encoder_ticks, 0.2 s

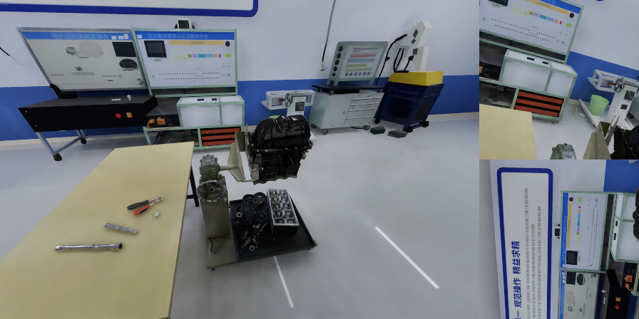R joints 142 14 150 136 101 -88 -33, 107 -494 620, 99 1 15, 15 -1 -99, 72. L joints -45 54 -59 -148 -75 134 -99, 302 436 603, 99 0 12, -3 -95 30, 72. Base. Head 0 32. Camera 96 1 635, 85 0 -53, 0 -100 -1
3664,2205,3755,3594,3201,1043,1669,72,1539,2660,1374,361,1197,3568,917,72,0,0,2048,2048,2413

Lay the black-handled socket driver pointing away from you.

3664,2205,3755,3594,3201,1043,1669,72,1539,2660,1374,361,1197,3568,917,72,8,-1,2035,2048,2413
